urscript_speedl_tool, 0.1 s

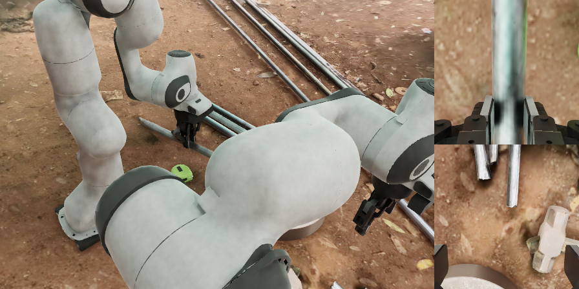R 332 676 508, -2 100 0, -78 -2 -62, 85. L -83 923 1016, 6 100 -5, -62 -1 -78, 21. Camera 986, 1 68 74, 100 -1 0

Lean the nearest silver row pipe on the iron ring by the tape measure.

speedl(in_tool([0.000, 0.000, 0.000, 0.00, 0.00, 0.00]), a=5) # right
rq_move(0) # right
speedl(in_tool([0.001, -0.004, -0.003, 0.00, 0.00, 0.00]), a=5) # left
rq_move(254) # left
